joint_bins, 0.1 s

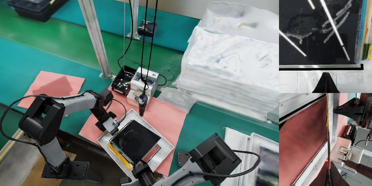R joints 126 102 55 -54 62 4, 7 -20 101, 82 35 -46, 36 31 88, 2. L joints -27 105 57 -51 33 106, 168 91 32, -41 -38 -83, -67 74 -2, 0. Camera -115 -24 858, 52 -4 -85, -7 -100 0

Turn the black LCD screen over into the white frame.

128 128 128 128 128 128 0 128 128 128 128 127 128 0
